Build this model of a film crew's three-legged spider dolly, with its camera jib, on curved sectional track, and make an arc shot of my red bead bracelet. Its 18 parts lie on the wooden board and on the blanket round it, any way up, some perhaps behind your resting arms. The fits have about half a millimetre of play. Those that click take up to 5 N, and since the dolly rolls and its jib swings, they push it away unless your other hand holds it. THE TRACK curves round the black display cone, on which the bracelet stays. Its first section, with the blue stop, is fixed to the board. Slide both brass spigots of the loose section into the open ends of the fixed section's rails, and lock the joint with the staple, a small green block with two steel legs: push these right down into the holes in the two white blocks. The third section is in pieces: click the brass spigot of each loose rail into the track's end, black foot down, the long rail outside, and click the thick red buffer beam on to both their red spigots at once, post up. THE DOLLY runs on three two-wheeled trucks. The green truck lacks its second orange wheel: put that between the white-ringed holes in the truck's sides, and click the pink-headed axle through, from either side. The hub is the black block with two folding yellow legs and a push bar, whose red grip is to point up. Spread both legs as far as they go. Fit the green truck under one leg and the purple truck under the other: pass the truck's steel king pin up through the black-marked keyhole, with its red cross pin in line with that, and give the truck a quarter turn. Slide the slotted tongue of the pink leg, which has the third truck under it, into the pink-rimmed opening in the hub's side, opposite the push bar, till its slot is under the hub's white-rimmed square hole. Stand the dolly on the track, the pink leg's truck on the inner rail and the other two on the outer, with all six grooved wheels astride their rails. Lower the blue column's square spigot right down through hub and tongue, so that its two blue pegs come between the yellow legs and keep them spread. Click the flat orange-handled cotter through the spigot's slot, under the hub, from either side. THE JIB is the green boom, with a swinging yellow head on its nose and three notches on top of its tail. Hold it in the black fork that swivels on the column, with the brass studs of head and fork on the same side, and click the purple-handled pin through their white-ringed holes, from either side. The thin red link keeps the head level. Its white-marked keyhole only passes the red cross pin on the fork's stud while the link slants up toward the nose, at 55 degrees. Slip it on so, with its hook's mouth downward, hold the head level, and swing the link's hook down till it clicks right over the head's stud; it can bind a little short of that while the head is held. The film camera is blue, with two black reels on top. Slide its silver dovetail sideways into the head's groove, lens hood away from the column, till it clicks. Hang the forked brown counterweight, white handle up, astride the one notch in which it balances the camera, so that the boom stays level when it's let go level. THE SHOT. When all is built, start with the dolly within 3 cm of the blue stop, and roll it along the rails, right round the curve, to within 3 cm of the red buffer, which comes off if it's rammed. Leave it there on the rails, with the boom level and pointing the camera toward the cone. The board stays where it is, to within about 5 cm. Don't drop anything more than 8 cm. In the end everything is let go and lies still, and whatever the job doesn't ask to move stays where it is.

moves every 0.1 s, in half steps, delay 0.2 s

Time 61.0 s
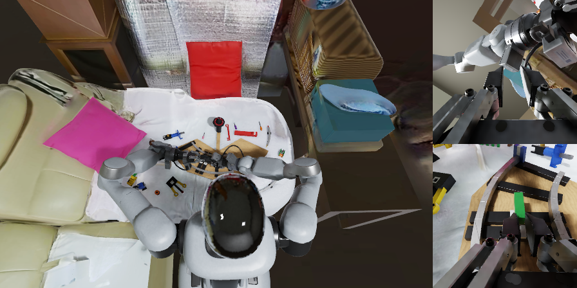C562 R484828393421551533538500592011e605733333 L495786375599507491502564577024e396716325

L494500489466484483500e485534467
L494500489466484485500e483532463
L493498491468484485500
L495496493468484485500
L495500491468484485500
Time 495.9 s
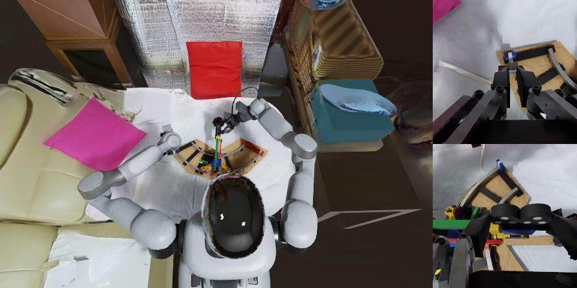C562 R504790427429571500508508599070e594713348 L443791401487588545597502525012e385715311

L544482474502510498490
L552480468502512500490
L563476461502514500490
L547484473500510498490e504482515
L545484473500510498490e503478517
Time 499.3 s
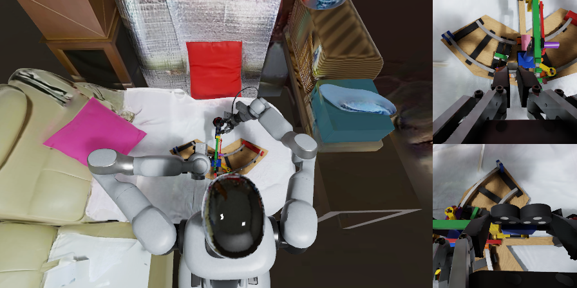C562 R504790427429570500508508599071e594712348 L487777374504586550600500493012e397696330

L505498505500502500490
L508500503
L512500502e518474515
L508500501e518466515
L506498503
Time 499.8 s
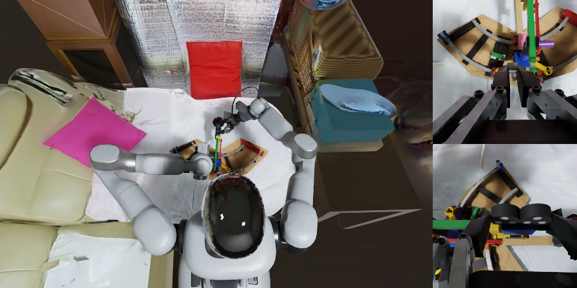C562 R504790427429570500508508599071e594712348 L490777373505587550600499492012e400691333

L508500503
L512500502
L506500503e517472511
L508500501e519464511
L508498503
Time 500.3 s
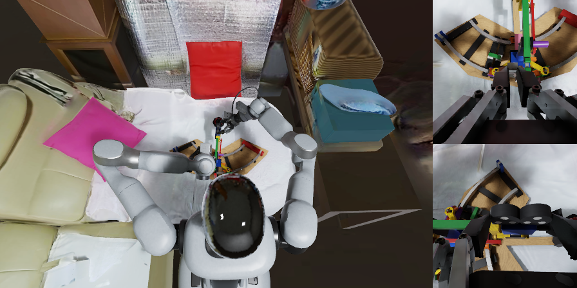C562 R504790427429570500508508599071e594712348 L492777373505587549600499492012e404687336

L512500502
L506502503
L506502503e517474509
L510500502e521470509
L512498504
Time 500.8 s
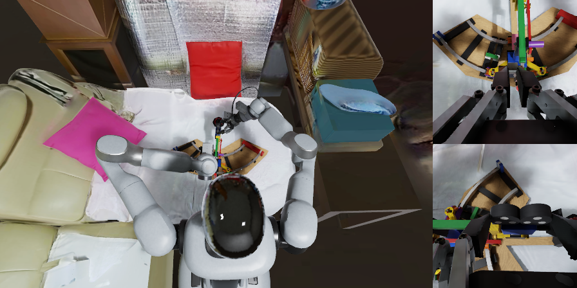C562 R504790427429570500508508599071e594712348 L495778373505587549600499492012e407683338

L506500503
L506502501498500500490
L508502499e515482506
L514500502e521480509
L507498505
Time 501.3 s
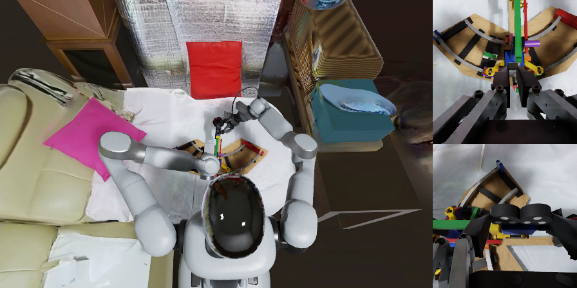C562 R504790427429570500508508599071e594712348 L497778373505587549600499492012e411679340

L508500503
L510500502
L512500502
L510506502
L506510499e513494506
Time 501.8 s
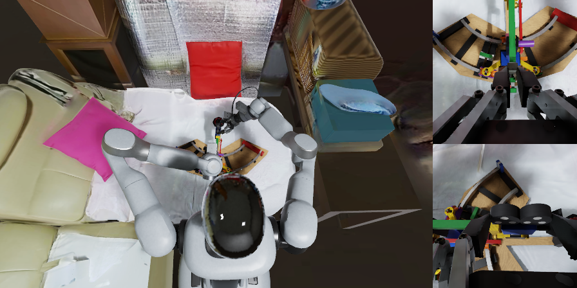C562 R504790427429570500508508599071e594712348 L500778373505587549600499491012e414677342

L502508500e510490504
L500506502
L499510504
L500512502
L500512500
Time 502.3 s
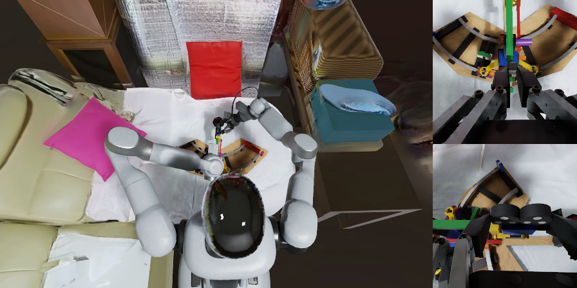C562 R504790427429570500508508599071e594712348 L501780373505587549600499492012e417677343

L502512500
L502512502
L500508502
L500504502
hold
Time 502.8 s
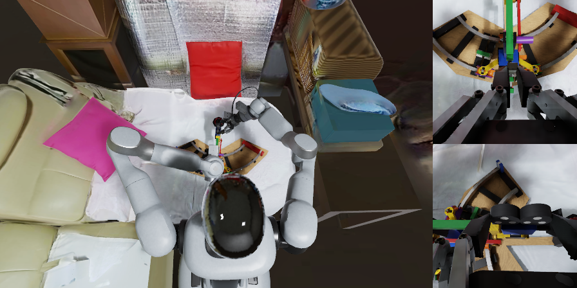C562 R504790427429570500508508599071e594712348 L501782373505587549600499492012e417678343

hold
L500504502500500500508
L500506500
L500508500
L500508500
L500508500
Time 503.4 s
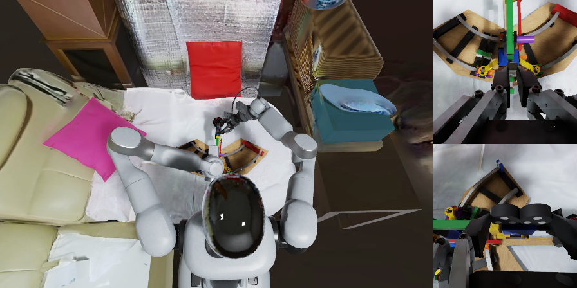C562 R504790427429570500508508599071e594712348 L501783373505587549600499492012e417679344

L500506500
L500506500e506492501
L500508500e506492501
L498508500
L498512500
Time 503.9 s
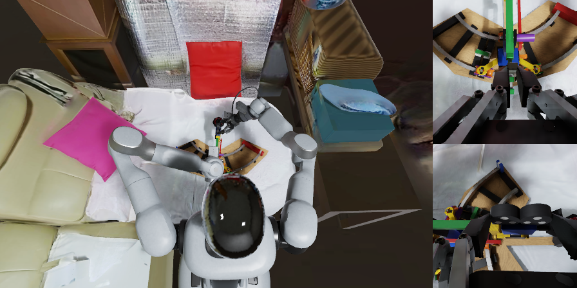C562 R504790427429570500508508599071e594712348 L501785373505587549600499492012e418679344

L500510500
L500512500
L500512500
L500512498
L500510500
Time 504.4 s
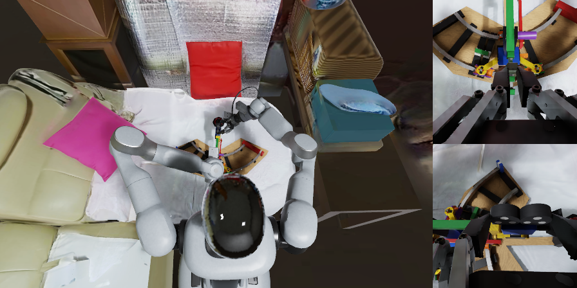C562 R504790427429570500508508599071e594712348 L501788373505587549600499492012e419680345

L500512500
L498512500
L500512500
L500512500e508498503
L500510500e508496503
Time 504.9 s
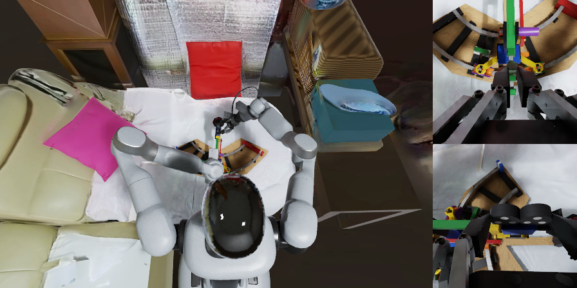C562 R504790427429570500508508599071e594712348 L501791372505587549600499492012e420681346

L498508500
L500508500
L500510500
L500510500
L498508500
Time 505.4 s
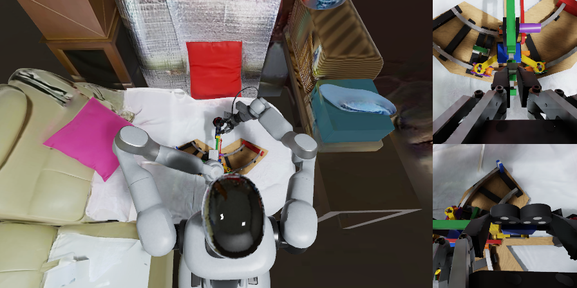C562 R504790427429570500508508599071e594712348 L501793372505587549600499492012e421681346

L498506498
R500504498 L500500500
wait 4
L498498498500500500490
L498494498
L498496498500500500516
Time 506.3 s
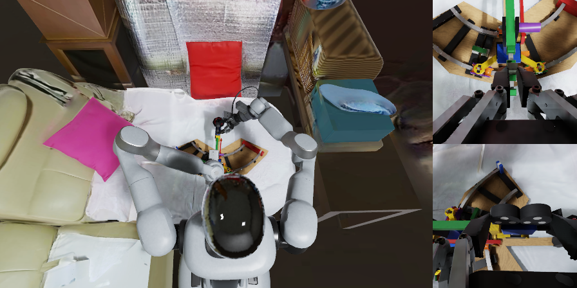C562 R504790427429570500508508599071e594712348 L501793372505587549600499492012e421682346

L498498500500500500516
L498498500500500500513
hold
hold
hold
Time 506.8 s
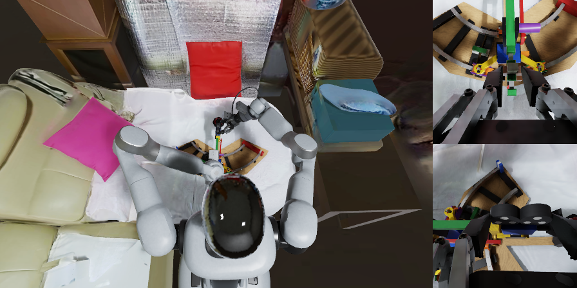C562 R504790427429570500508508599071e594713348 L501792372505587549600499492026e421681346

hold
R500498500500500500514
R500500500500500500514
R500500500500500500512
R500500500500500500505
hold
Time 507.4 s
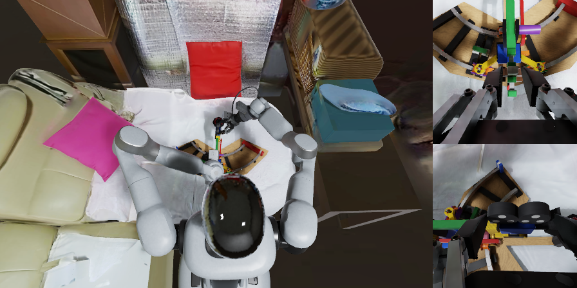C562 R504790427429570501508507599083e594712348 L501792372505587549600499491026e421681346

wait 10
R514486500 L500474488
R524474500 L499452478
R524474500 L503454480
R514480498 L500464484
R509484495 L500468488
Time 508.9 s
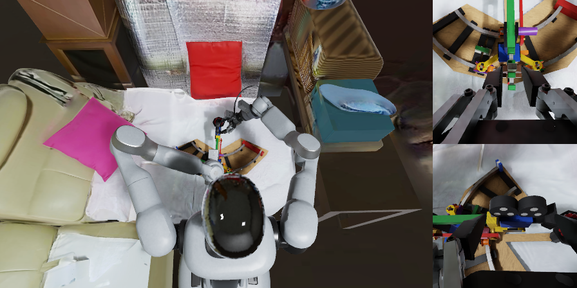C562 R509786427429571501509507599083e597711348 L500785369505587549600499492026e419677344

R510484500 L502470490
R508486499 L501478492
R504488499 L499482494
R502490498 L499484494
R502490498 L501486494
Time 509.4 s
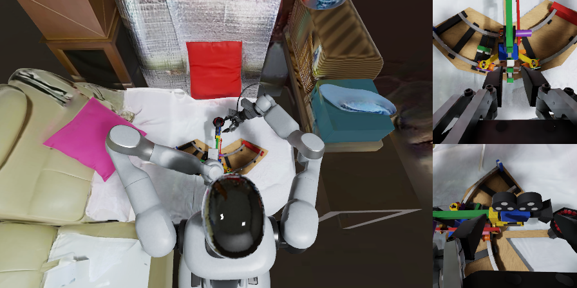C562 R511784427429571501508507599083e599709347 L500779367505587549600499492026e418674343

R502492498 L501488496
R504492499 L501490496
R502492498 L499490496
R500492498 L501492496
R498494498
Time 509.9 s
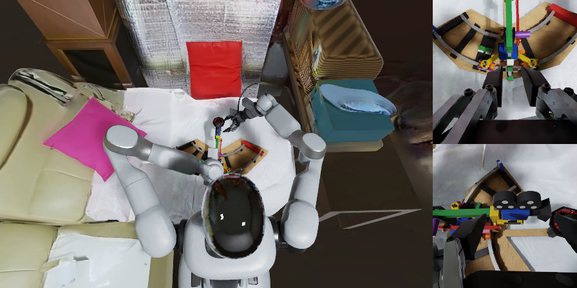C562 R513783427429571501508507599083e600708346 L500776366505587549600499491026e417672342

R498496500
hold
hold
R498496500
R498496500
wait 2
R523490483502504500500 L498510486505510497506
R545482469502510500500 L498518471509518493506
R559478459502510500500 L493526456507520493505
R525484467 L495518469503514494500
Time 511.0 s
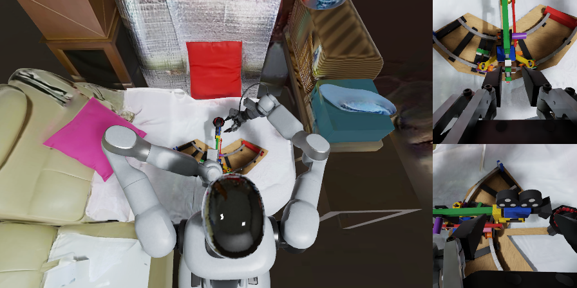C562 R520780424430571505514507599083e608707342 L500777364512584553599497483031e414672340

R523486469502504500500 L494518473503514494500
R540484464504510501500 L498520475507518493500
R561482459504512499500 L491530464507520493500
R554488452502510500500 L492530470507522493500
R548488451504508501500e559504432 L492534474507522493500
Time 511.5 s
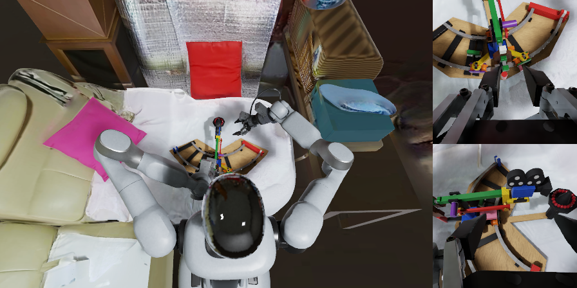C562 R531777417431571512521504598083e623705331 L500780358525579556595493468032e408675337

R556492452504510501500e558504428 L491534480507520493500
R529494470502506500500 L490524486503510496500
R529496470502506500500 L491522491503512496500e472518482
R542492464502508500500 L499524492507520491500e466522474
R563494457502512498500 L488536488507520493500
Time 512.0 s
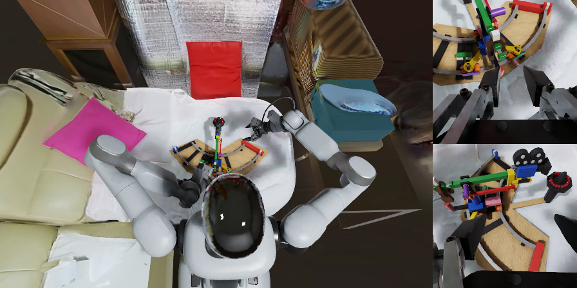C562 R541774408431570519528501596083e636704316 L500786354539574555587490452032e402678333

R533496473502506500500 L489524492505510497500
R529498470502506500500 L490524498505510497500
R542496464504510501500 L496528499509518493500
R561496457504512501500 L486538498509520493500
R531498470 L488526498505510497500
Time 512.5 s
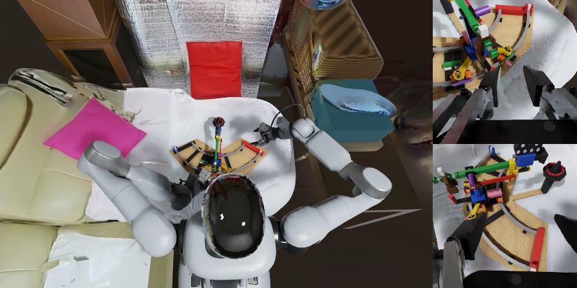C562 R554773401434570527537499593083e644701303 L499792353552567553578489438032e396681329

R531500470500506500500 L487528504505510497500
R544500464502510498500 L495530505507518493500
R563502457504512499500 L484542510509520493500
R531502470 L489526508507512497500e486520488
R531506470500506500500 L487528508504510499500e484524485
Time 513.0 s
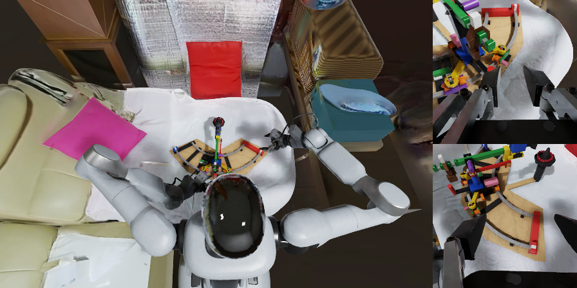C562 R567772392436569535545496589083e649697288 L499798353565559548566489425032e394685327

R544502464502510500500 L495528505507518493500
R564506455502514498500 L488538512511520492500
R533506471500506500500 L486530510507510497500
R531508470500506500500 L488532514504512499500e488530486
R546508465502510500500 L496534516507520493500e486542486
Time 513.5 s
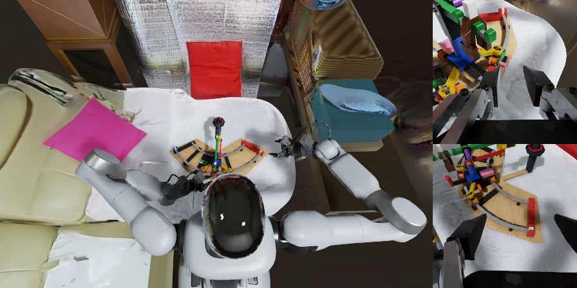C562 R578772384439568541552495586083e651691272 L498805354574553542554491416032e392691325

R559514457502512498500 L484542528511518494500
R533510471500506500500 L486532522509510497500
R524510475500504500500 L491526519506510499500e492532487
R526508478502506500500 L496522514505512497500e487536480
R530512476500508500500 L489524521505508497500
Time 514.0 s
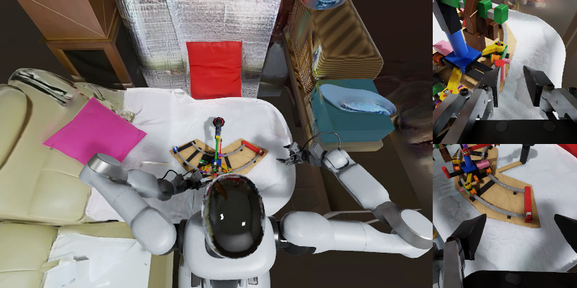C562 R588774378443567546557493582083e651687263 L497812358582547534541494409032e391699324

R519510481 L494520515504508499500
R516508486500502500500e497480491 L496516510504506499500e492526487
R514506488e497480493 L497512508502504498500e486528476
R515504492500504498500 L493512507500502498500
R513502494 L495510507502504498500
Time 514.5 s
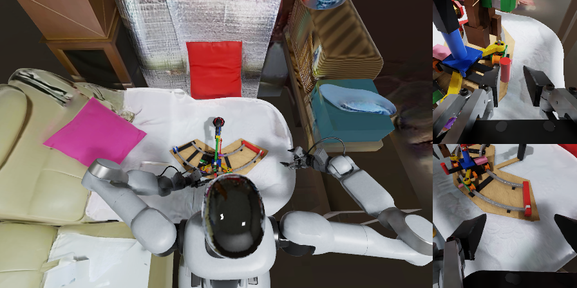C562 R592775374444567548560493580083e651684259 L496815361584544531536496407032e390704322

R509502491 L495510505502504500500
R510504489500502500500 L497510504502504500500e491522480
R510506489 L500508502e486526476
R505506493 L493508503
R500504498 L496504499
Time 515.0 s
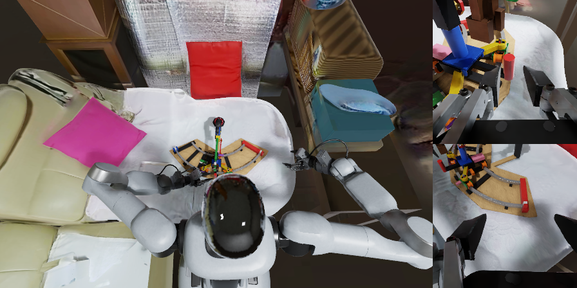C562 R595775372445567550561492579083e650682258 L496817362586543529534497406032e389708319

hold
L498502498
L498502498
L498502498
L498502498
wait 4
L512508504500502500500
L523514510
L529512511
L519510509500502500500e503524494
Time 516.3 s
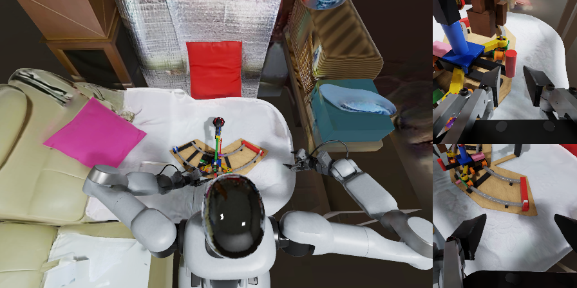C562 R595776372445567550561492578083e650682257 L498819363586543528532497405032e389710319

L515508506e498526488
L511506508
L511506506
L514506504
L511504506
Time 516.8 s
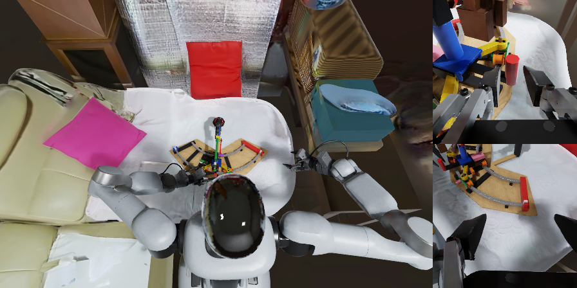C562 R595776372445567550561492578083e650682257 L502821364586543527531497405032e390715319

L511504506e499518492
L509504505e496518487
L504502503500498500495
L500500500500500500495
L500498500500500500495
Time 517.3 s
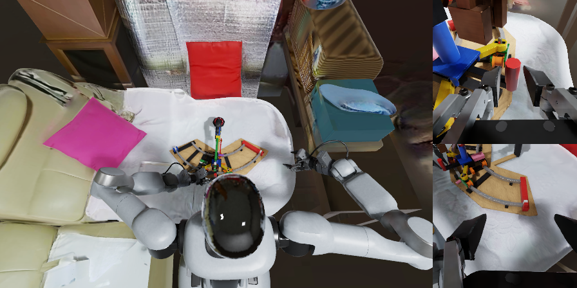C562 R595776372445567550561492578083e650682257 L504822365586543527532497405031e391717319

L502498500500500500495
L502498502500500500495
L502498502500500498495
L502498502500500498495
L502500500500500500495
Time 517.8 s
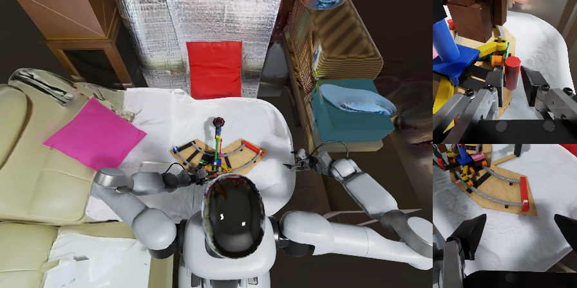C562 R595776372445567550561492578083e650682257 L504822365586543527531497405023e391718318

L502500500500500500495
L504498501500500500495
L504498501500500500495
L504498501500500500495
L502498500500500500495
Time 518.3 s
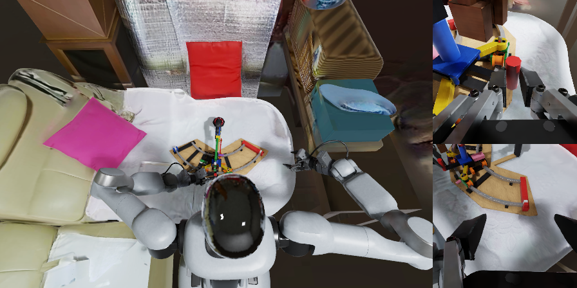C562 R595776372445567550562492578083e650682257 L503822365586543527532497405018e391718318

L502498500500500500495
L502498500500500500508
hold
hold
hold
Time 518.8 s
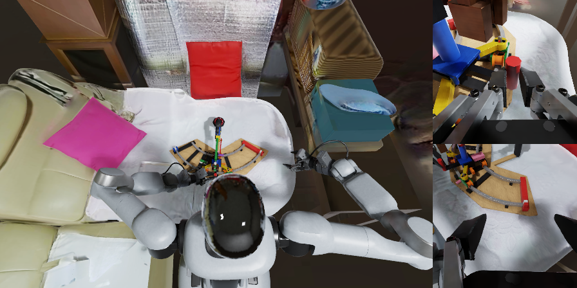C562 R595776372445567550562492578083e650682257 L504822365586544527532497405018e391717318

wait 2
L498498502
L494498501
L484498502500502498500
L473498502
L461500504500504500500e482502473
L455500505500506500500e480504471
L446502510500506500500
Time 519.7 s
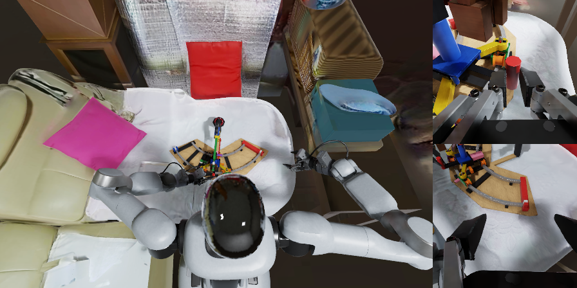C562 R595776372445567550562492578083e650682257 L499822365587543525529496404018e389717317

L440504511500506500500
L435504514502506500500
L434504518502506502500e486506474
L434506520500506502500e488512474
L434506524500506502500
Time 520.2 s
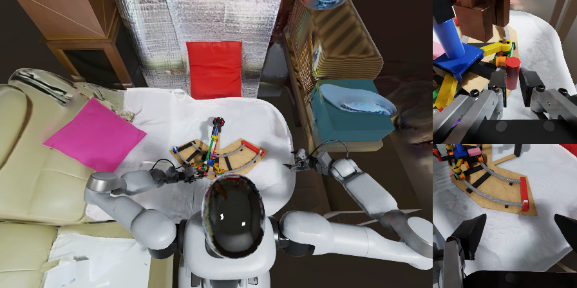C562 R595776372445567550562492578083e650682257 L486821367589542519522497403017e386716312

L433508526500506502500
L433508530502504502500
L434508532502504502500e502522490
L436506533500506502500e504528488
L436506537500504502500
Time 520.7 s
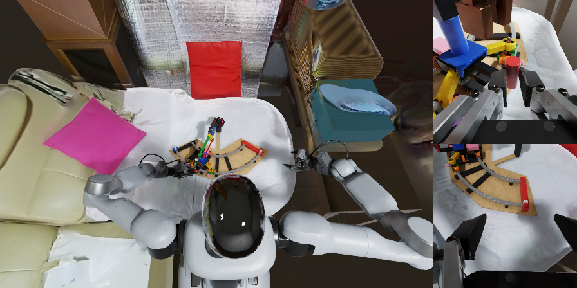C562 R595776372445567550562492578083e650682257 L472821373590542512515497401017e386718311

L437506539502504502500
L444506538502504502500
L450506537502502502500e517532507
L459506530502500500500e514534498
L468504525500500500500
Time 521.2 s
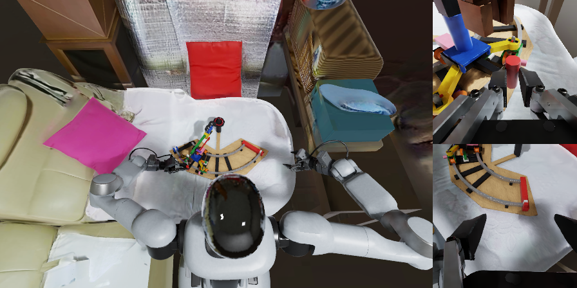C562 R595776372445567550562492578083e650682257 L459822380590543507509497400017e389724312

L475504520
L477504519500500502500
L481502515
L484502514500500500500e512522500
L486502512e512524498
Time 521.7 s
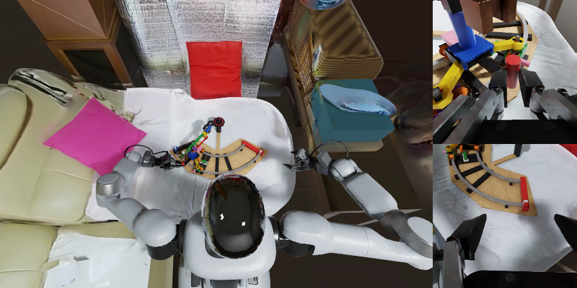C562 R595776372445567550562492578083e650682257 L453822384590543506508496400016e392728313

L488502512500500500500
L488502510
L491502509
L491502509
L493500507
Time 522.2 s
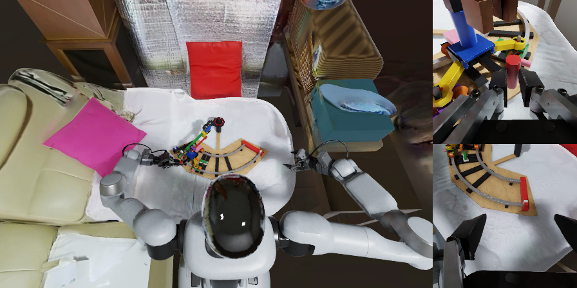C562 R595776372445567550562492578083e650682257 L451822386590543504506496400016e394731314

L495500503
hold
hold
hold
L502500498
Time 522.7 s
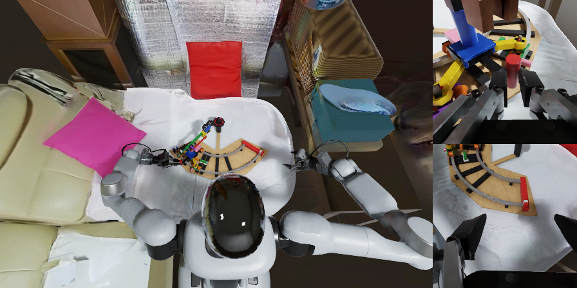C562 R595776372445567550562492578083e650682257 L450823386590543504507496400016e394731314

L507500497
L514500490
L521500481500498500500
L531500472500496500500
L540500466498496500500e472498459
L553500458498498498500e474502456
